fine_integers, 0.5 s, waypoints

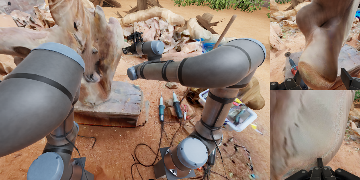R 683 -34 454, 69 58 -42, 64 -76 0, 0. L 346 495 462, 72 -48 -50, -56 -83 -1, 79. Camera -100 6 891, 66 -13 -74, -12 -99 6
68326,-3393,45390,-22330,-8151,-14224,0,34636,49497,46173,23891,-7376,13800,7918

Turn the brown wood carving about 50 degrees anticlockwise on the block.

70129,-2934,45283,-21894,-8718,-13988,0,32446,47046,46085,24256,-6678,14037,7860
